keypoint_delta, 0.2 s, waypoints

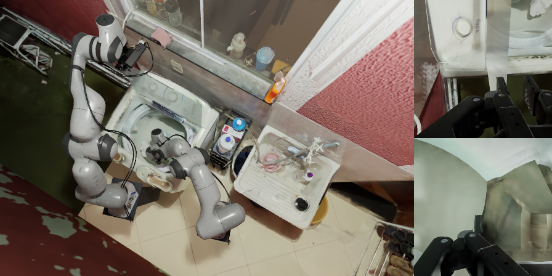R -340 1827 179, -3 88 -47, -56 -40 -73, 66. L -403 1149 596, -4 100 -7, -50 -8 -86, 22. Camera 1899, 0 98 19, 100 0 0

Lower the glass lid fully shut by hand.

R501494501505504506494497493 L500500500511502518489498481
